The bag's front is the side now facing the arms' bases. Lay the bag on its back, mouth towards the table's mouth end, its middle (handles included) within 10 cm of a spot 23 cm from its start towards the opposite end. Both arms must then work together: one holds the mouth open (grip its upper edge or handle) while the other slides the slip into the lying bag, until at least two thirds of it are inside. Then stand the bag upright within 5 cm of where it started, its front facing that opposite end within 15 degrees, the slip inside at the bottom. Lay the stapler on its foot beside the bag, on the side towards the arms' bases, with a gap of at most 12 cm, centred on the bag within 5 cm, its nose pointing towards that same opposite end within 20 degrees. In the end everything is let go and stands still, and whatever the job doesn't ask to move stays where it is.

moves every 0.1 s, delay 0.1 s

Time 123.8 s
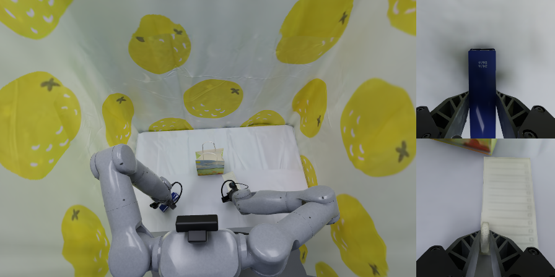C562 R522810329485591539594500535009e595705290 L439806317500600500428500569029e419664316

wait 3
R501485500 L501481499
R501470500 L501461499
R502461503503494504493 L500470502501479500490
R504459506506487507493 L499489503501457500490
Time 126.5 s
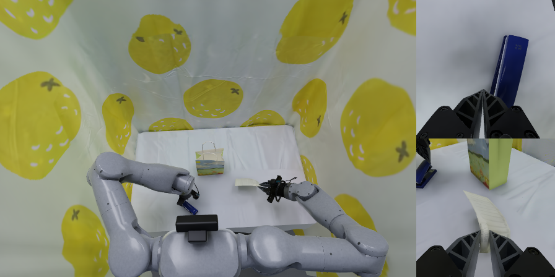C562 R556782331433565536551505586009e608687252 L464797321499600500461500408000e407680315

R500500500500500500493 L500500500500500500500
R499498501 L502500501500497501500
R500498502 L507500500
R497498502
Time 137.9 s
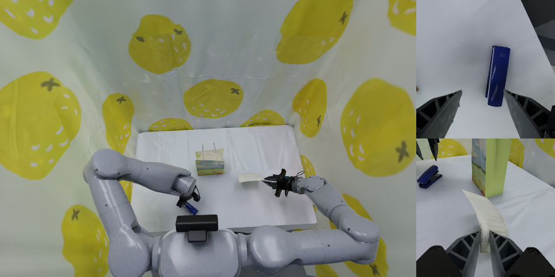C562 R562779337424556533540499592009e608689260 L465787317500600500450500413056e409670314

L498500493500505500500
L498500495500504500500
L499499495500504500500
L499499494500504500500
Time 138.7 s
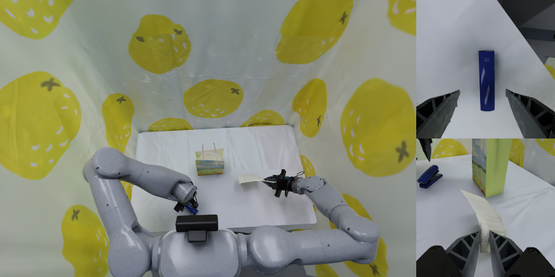C562 R562780336424556533540499592009e608690261 L465787311501600500438501421059e410667314

hold
hold
hold
hold
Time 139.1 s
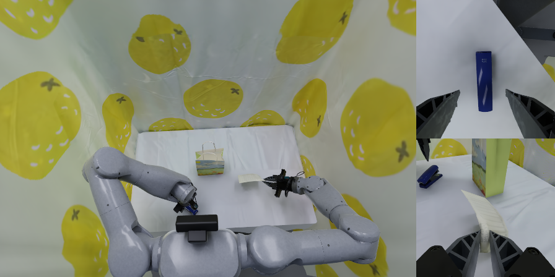C562 R562780336424556533540499592009e608690261 L464787310501600500438500422059e411667314

hold
hold
hold
hold
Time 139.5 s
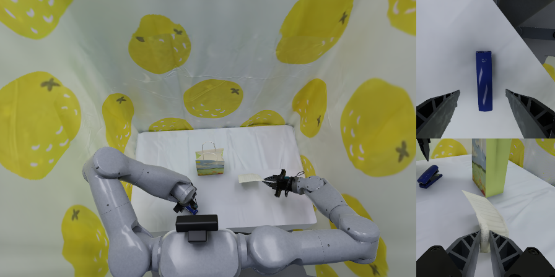C562 R562780336424556533540499592009e608690261 L464787311501600500437500422059e411667314

hold
L498515500500499500500
L496527500500497500500
L495525498499496501500
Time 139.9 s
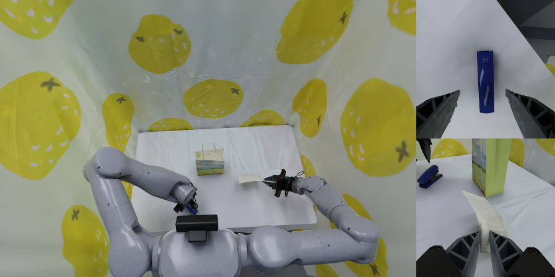C562 R562780336424556533540499592009e608690261 L464790311501600501438501422059e411669315

L498520498
L500519500
L499518499
L499511500
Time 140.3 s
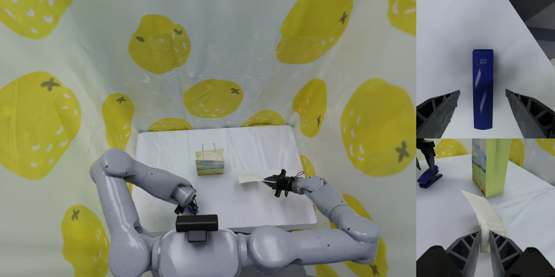C562 R562780336424556533540499592009e608690261 L463799311501600500440501420059e412676317

L500508499
L500509501
L500510500
L500509500
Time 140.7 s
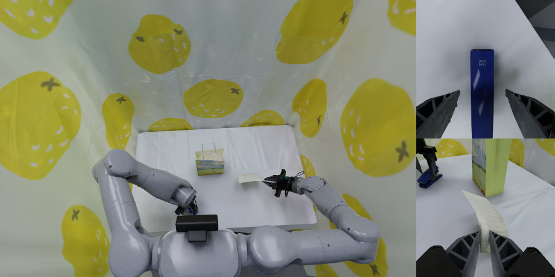C562 R562780336424556533540499592009e608690261 L463802311501600500440500420059e413679318

L500508500
L500508500
L500507500
L500504500500500500460
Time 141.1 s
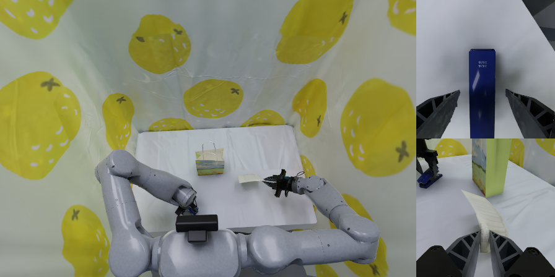C562 R562780336424556533540499592009e608690261 L463805311500600500440500420059e414681318

L500502500500500500460
L500501500500500500460
L500501500500500500473
L500501500500500500473
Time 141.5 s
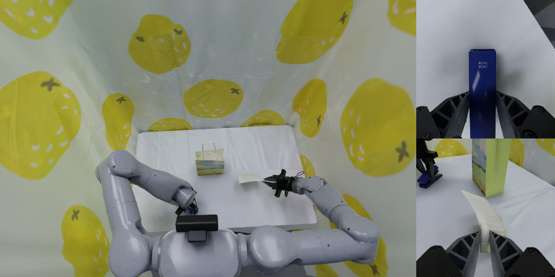C562 R562780336424556533540499592009e608690261 L463805311501600500440500420029e414681318

L500501500500500500472
hold
hold
hold
hold
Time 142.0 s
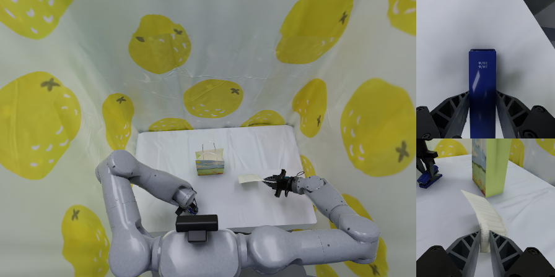C562 R562780336424556533540499592009e608690261 L463805311501600500440500420029e414681318

hold
hold
R502500499 L500486500
R503501499 L500471500
R503502498 L501467502
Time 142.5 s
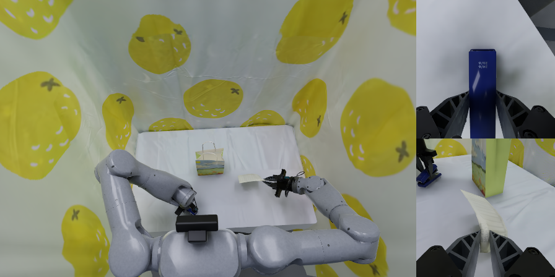C562 R562780337424556533540499592009e608690261 L463802310500600499440500420029e414680318

R502502498 L514482509501492500490
L527496514500484500490
L536502516500482499490
L536502515501482499490
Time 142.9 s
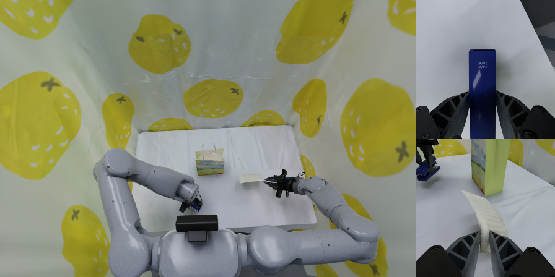C562 R563780336424556534540499592009e608690261 L469796314499600500453499412029e414678318

L535502514500482499490e521514507
L535502513500482499490e524511507
L535501517501483500490
L535501515500482499490
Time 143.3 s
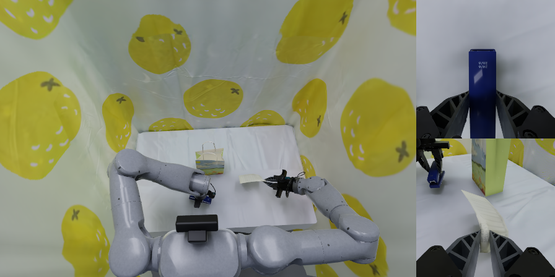C562 R563780336424556533540499592009e608690261 L482797320500600500478500402029e422685321

L533502513500483499490
L528502510500486499490e523506503
L523501508500489499490e523497503
L511499508501495500490
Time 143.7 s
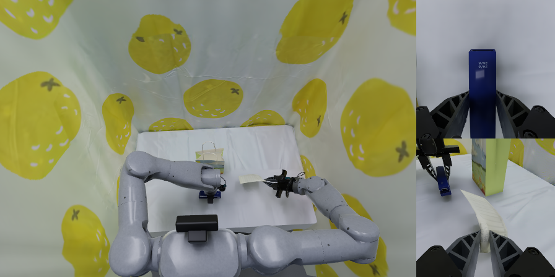C562 R563780336424556533540499592009e608690261 L494798324501600499501499400029e429692322

L503505505
L501509502e513492501
L500511500e516489502
L498507502
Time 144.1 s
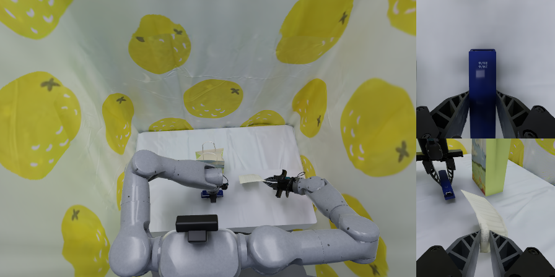C562 R563780336424556533540499592009e608690261 L496801325501600499504499400029e433690322

L499504503
L500504501e513490500
L501505500e516487500
L498504503
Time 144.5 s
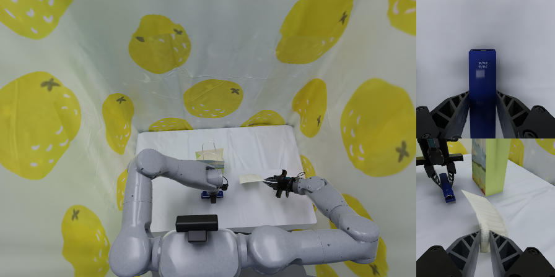C562 R563780336424556533540499592009e608690261 L496804325501600499505499400029e438688323

L500504503
L500504501e512493499
L500503500500500500522e511492499
L499500501500501501522
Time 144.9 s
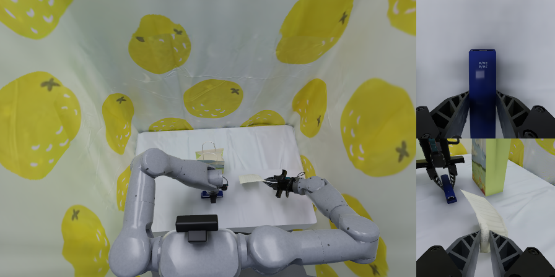C562 R563780336424556533540499592009e608690261 L496805326501600500504500400030e441686323

L499500501500500500518
hold
hold
hold
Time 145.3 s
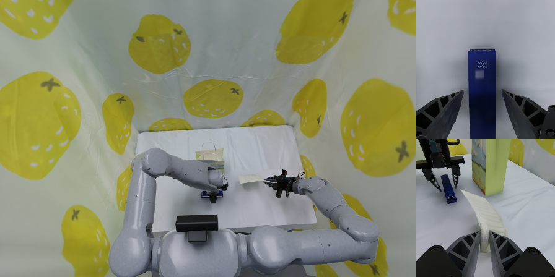C562 R563780336424556533540499592009e608690261 L496806326501600500504500400049e442684323

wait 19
L500477500
L500454500
L501452507504493496500
L499462510506487493500e479466494
L495471509506485492500e479471494
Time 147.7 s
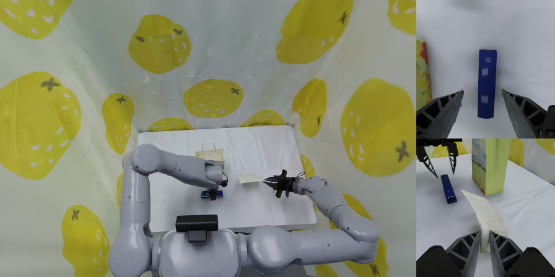C562 R563780336424556533540499592009e608690261 L496791327504600503512503401049e436674322

L494475512508486493500
L494477510507485492500
L496477509507485491500
L495477509507485491500
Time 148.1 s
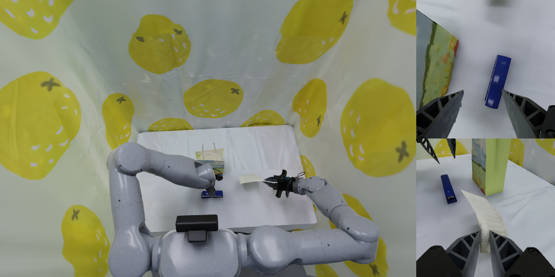C562 R563780336424556533540499592009e608690261 L494781332513598516534511407049e427666319

L495477508506485492500
L495477509506484492500
L496477510507484491500
L496478510507485491500
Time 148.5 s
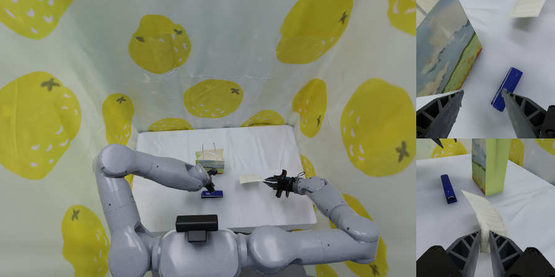C562 R563780336424556533540499592009e608690261 L492771336519593530557515419049e418663316

L496479509506485492500
L496480510506485492492
L497480510507485491492e484506495
L496481510507485491495e485507496
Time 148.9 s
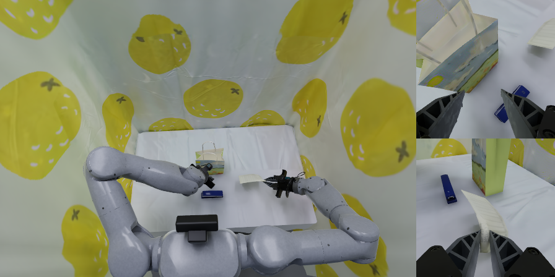C562 R563780336424556533540499592009e608690261 L490762341522587545575515436045e411662313

L497483509506485491500
L497483510506485492500
L497483510506485492500
L497483510506485492500
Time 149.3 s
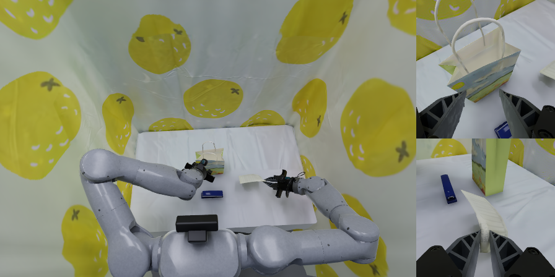C562 R563780336424556533540499592009e608690261 L488754346520578559590511457042e407664312

L497483509506485492500
L497483510506485491500
L498484510506485491500e503505503
L500491505503492495500
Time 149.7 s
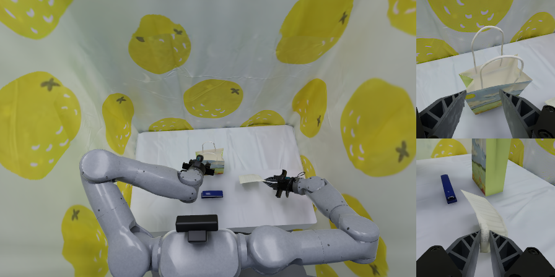C562 R563780336424556533540499592009e608690261 L486747351513569571598502480042e407665312

L503499499
L501501499
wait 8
L502507507504500500500
L503512512507500499500
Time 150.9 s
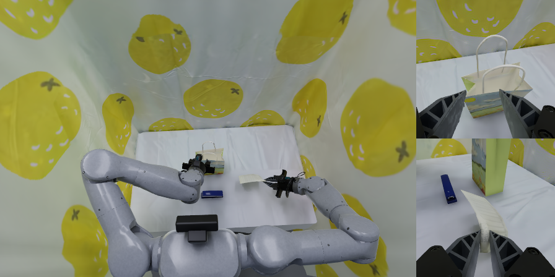C562 R563780336424556533540499592009e608690261 L486745353513567573599499484042e408666313

L501516511506499500500
L500512508504499500500
L500509508504499500500
L500506508504499500500e511497503
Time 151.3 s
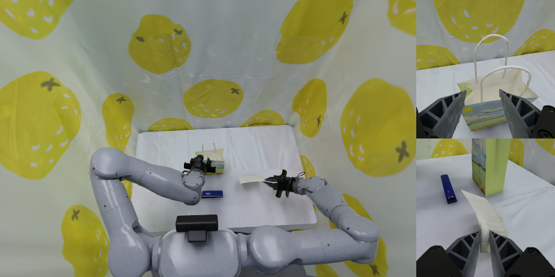C562 R563780336424556533540499592009e608690261 L487750357513560579599499484042e412669315

L500506507503500500500e511496503
L501503508503500500500
L500503508503500500500
L501504507503500500500
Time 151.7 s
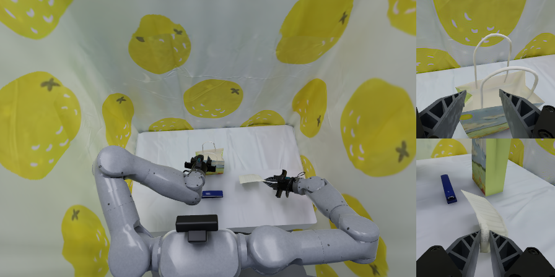C562 R563780336424556533540499592009e608690261 L487752359513557581599500484042e415669317

L500505506503499500500
L500503504502499500460
L499501502500500500460
L499500501500500500474
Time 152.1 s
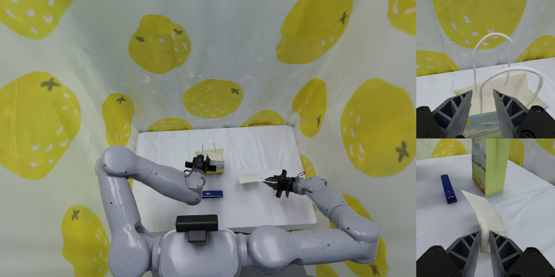C562 R563780336424556533540499592009e608690261 L488753361513554583599500484017e417670317

L499500501500500500494e502496500
hold
hold
hold
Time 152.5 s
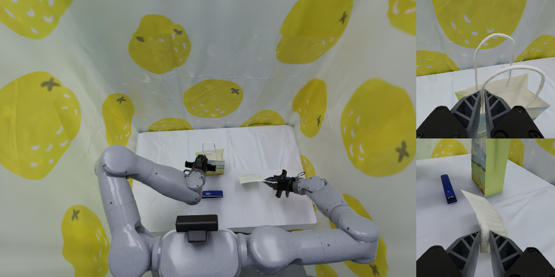C562 R563780336424556533540499592009e608690261 L488753361514554583599500484004e417669317

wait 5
L497485501499501501498
L495470501498503502498
L495465502499504501498
L488477503497508503498
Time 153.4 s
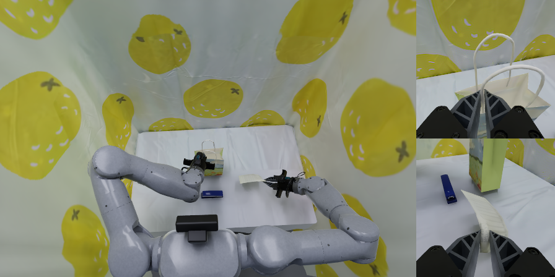C562 R563780336424556533540499592009e608690261 L486747361515557581598502481004e412664314

L481488503494513506498
L475491505492513508498
L475491505492513508498
L475491507493513507498e468495471
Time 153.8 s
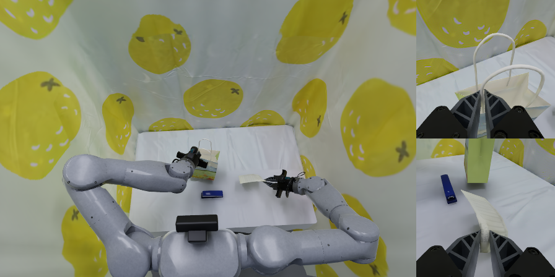C562 R563780336424556533540499592009e608690261 L480742361524567570592508461004e399657303

L474492508493513507498e473498474
L474494507493513507498
L475494507494513507498
L475496507493513507498
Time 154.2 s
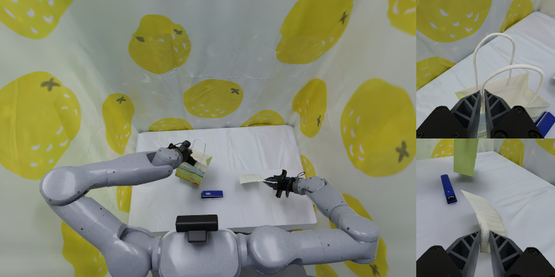C562 R563780336424556533540499592009e608690261 L471741362531578555579511440004e390655293

L475497507493513508498
L475497508493513508498
L476498506493513508498
L475499507493513508498
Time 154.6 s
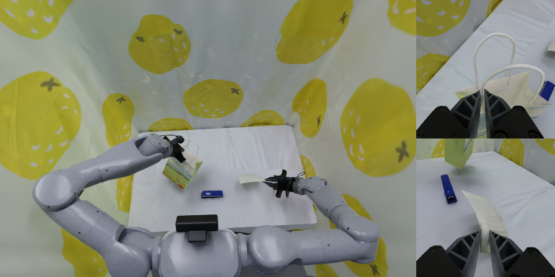C562 R563780336424556533540499592009e608690261 L462740363532587538563511423003e388654290

L476500506492514508498
L476502506492514509498
L476503506493514509498
L477505506493514508498
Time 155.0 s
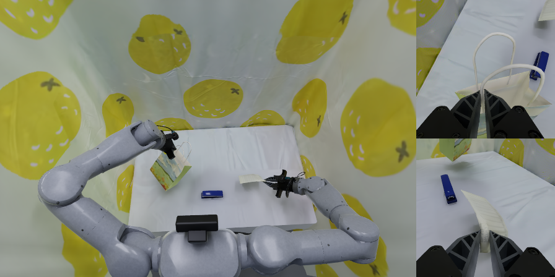C562 R563780336424556533540499592009e608690261 L452741363528594520543506410003e393651293

L476507506492513508498
L476511505492514509498
L476514504492514509498
L476517504492514509498
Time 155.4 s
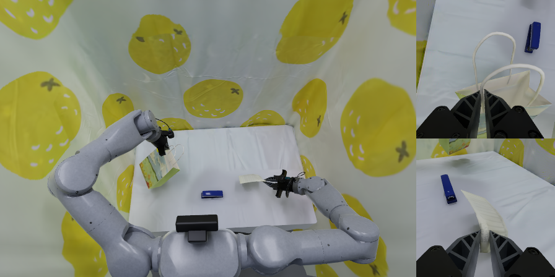C562 R563780336424556533540499592009e608690261 L443743365520598503522499402003e401649299

L476518504492514509498
R486501506 L479518503493513508498
R472502512 L482517503494512507498
R469501511500498501493 L485514502494509506498
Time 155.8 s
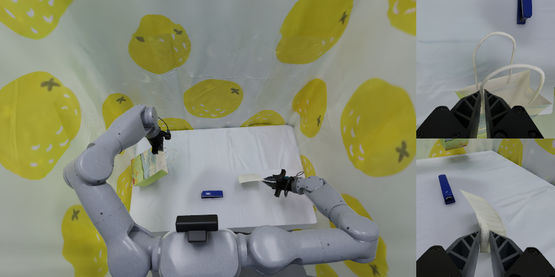C562 R560781338425557534541500591009e607690262 L434750366508599490502489401003e409652307

R469501512 L502519502496506504498
R467501515500498500493 L517526502497505503498
R468500512 L521525500497504502498
R471500511 L524523500
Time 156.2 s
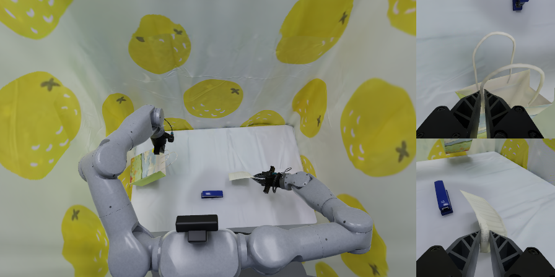C562 R548782342424557532539500592009e606691268 L436757367501599483494483402003e415657312

R471501512500498500493 L527523501
R469501513 L529524499
R479499509 L518516499
R479499507 L516518499
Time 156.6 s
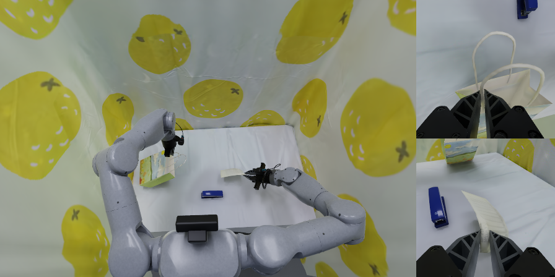C562 R537783346424557531537500593009e605693274 L446766367501598482493482402003e422663317

R475501509501499500493 L520525501
R468501510 L524530498
R478501506 L515520498
R478501504 L513521499
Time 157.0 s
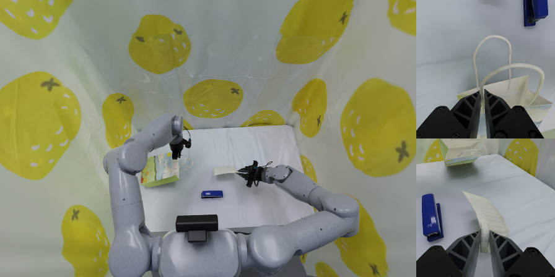C562 R528784350423557530537500593009e602695280 L453775367501598482493482402003e427669320

R474503505 L517527501
R472502504500498501493 L518529498
R472503503 L516530499
R471504503 L515532500
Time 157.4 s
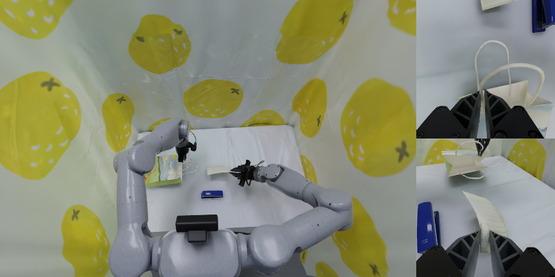C562 R519785351423556530536500593009e600696285 L459784368501598483493483402003e432676322

R476503501 L512526498
R476502499 L506513498
R477503500 L502504500
R476503498 Le496503500
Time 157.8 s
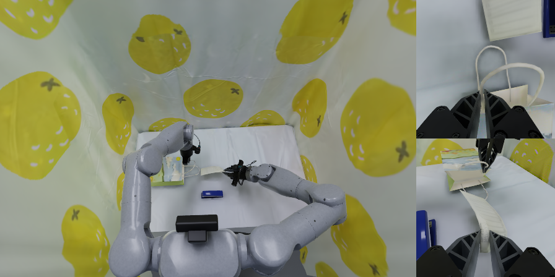C562 R510787352423557530536500593009e597698289 L463792368500598482493483402003e436683323

R485502499 Le495503500
R488501499
R489501500
R488501500
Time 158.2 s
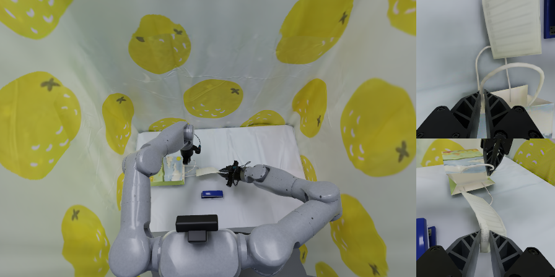C562 R504788352423556530536500593008e595700292 L463792368501598482493483402003e435684323

R489500500
R491500500
R492500500
R493500500
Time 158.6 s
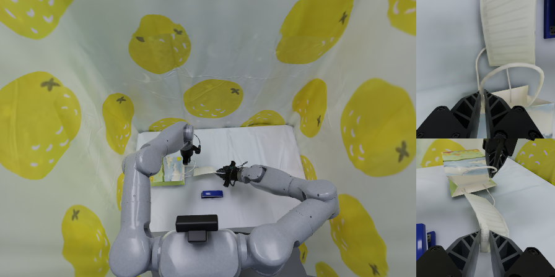C562 R501789351423556529535500594008e594701294 L463792368501598482493482402003e435684323

R493500500
R493500500
R495499500
R497499500
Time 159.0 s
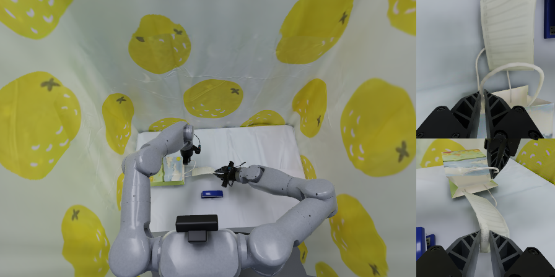C562 R498789351423556529535500594008e593702295 L463792368501598482493483402003e435684323

hold
hold
hold
hold
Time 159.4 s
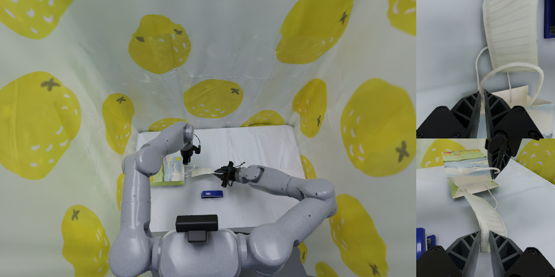C562 R498789351423556529535500594008e593702295 L463792368501598482493483402003e435684323

hold
hold
hold
hold
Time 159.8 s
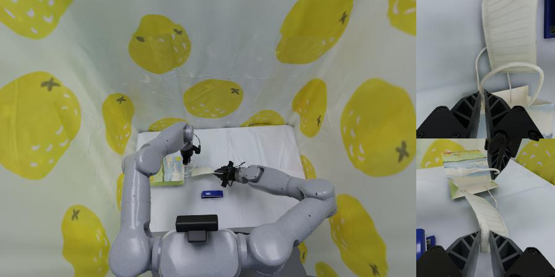C562 R498789351423556529535500594008e593702295 L463792368501598482493483402003e435684323

hold
hold
hold
hold
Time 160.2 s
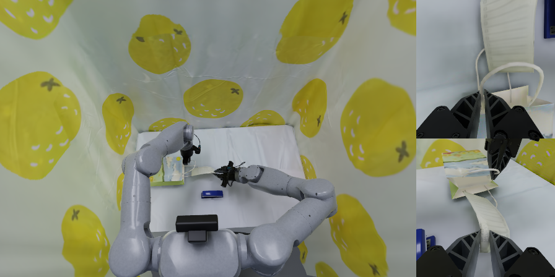C562 R498789351423556529535500594008e593702295 L463792368501598482493483402003e435684323

hold
hold
hold
hold
